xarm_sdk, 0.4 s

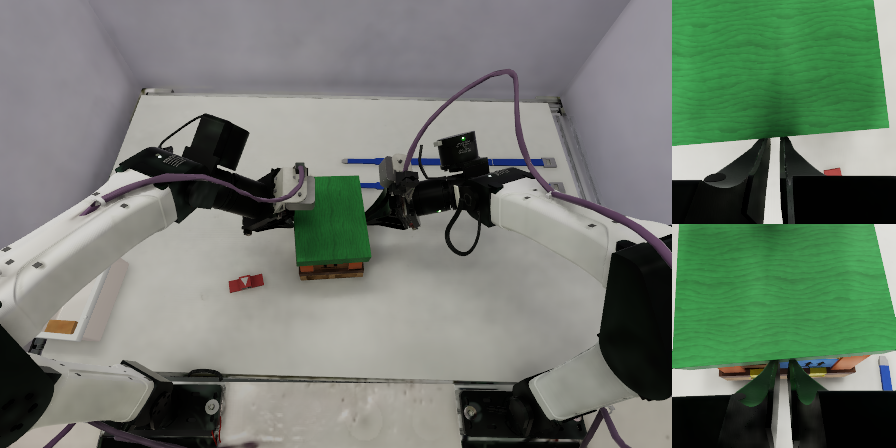R 316 -50 130, -3 93 -36, 100 6 7, 8. L 298 95 147, 11 -70 -70, -99 -4 -12, 6. Camera 9 3 706, 45 1 -89, 2 -100 -1
right.set_servo_cartesian([316.4, -50.5, 129.5, 168.3, -68.4, 104.5])
right.set_gripper_position(70)
left.set_servo_cartesian([298.4, 94.6, 146.9, -170.3, -44.6, -94.7])
left.set_gripper_position(56)

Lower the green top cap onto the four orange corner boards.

right.set_servo_cartesian([313.7, -32.8, 151.6, 156.1, -70.8, 118.1])
right.set_gripper_position(67)
left.set_servo_cartesian([296.9, 84.3, 154.5, -174.6, -48.2, -94.7])
left.set_gripper_position(55)
